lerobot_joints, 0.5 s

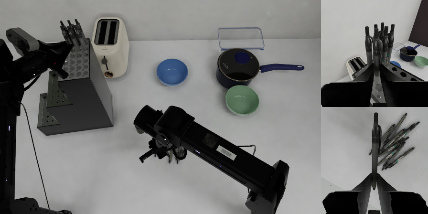R joints 55 108 106 -81 5 20, 233 -1 140, 9 7 -99, 57 -82 -1, 9. L joints 12 89 94 -23 49 15, 454 259 365, 75 -62 -23, -63 -77 0, 10. Camera 0 0 902, 44 1 -90, 0 -100 -1
{"right_j1.pos": 54.5, "right_j2.pos": 107.6, "right_j3.pos": 106.5, "right_j4.pos": -81.0, "right_j5.pos": 4.6, "right_j6.pos": 19.6, "right_grip.pos": 11, "left_j1.pos": 11.6, "left_j2.pos": 89.4, "left_j3.pos": 93.7, "left_j4.pos": -22.8, "left_j5.pos": 49.2, "left_j6.pos": 15.0, "left_grip.pos": 11}

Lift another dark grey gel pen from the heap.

{"right_j1.pos": 56.4, "right_j2.pos": 109.8, "right_j3.pos": 111.6, "right_j4.pos": -83.5, "right_j5.pos": 4.9, "right_j6.pos": 17.5, "right_grip.pos": 0, "left_j1.pos": 11.6, "left_j2.pos": 89.4, "left_j3.pos": 93.7, "left_j4.pos": -22.8, "left_j5.pos": 49.2, "left_j6.pos": 15.0, "left_grip.pos": 0}
